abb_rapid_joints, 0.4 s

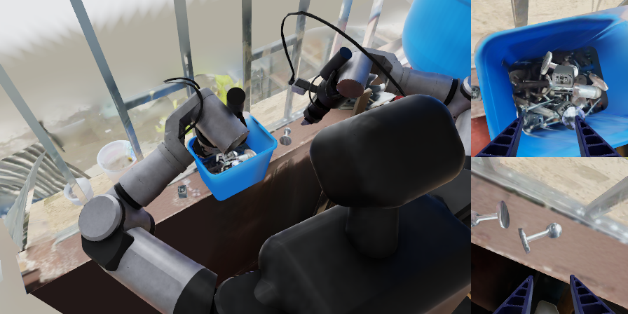R joints -76 -78 58 -99 -83 67 -81, 501 -275 125, 45 14 -88, 52 -84 14, 37. L joints -83 51 -42 -110 70 94 20, 448 55 201, 48 -20 -85, -10 -98 17, 52. Camera -90 274 884, 56 -28 -78, -45 -89 0
T_ROB_R: MoveAbsJ [-75.5,-78.4,58.3,-98.5,-82.7,66.6,-81.3], vmax, fine, tool0;
T_ROB_R: g_MoveTo 36.9;
T_ROB_L: MoveAbsJ [-82.5,50.8,-42.5,-110.5,69.7,93.9,19.6], vmax, fine, tool0;
T_ROB_L: g_MoveTo 52.1;

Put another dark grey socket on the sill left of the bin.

T_ROB_R: MoveAbsJ [-75.9,-83.9,56.2,-113.2,-73.4,73.0,-65.1], vmax, fine, tool0;
T_ROB_R: g_MoveTo 39.9;
T_ROB_L: MoveAbsJ [-77.7,43.0,-48.2,-102.3,61.2,85.0,18.7], vmax, fine, tool0;
T_ROB_L: g_MoveTo 52.7;
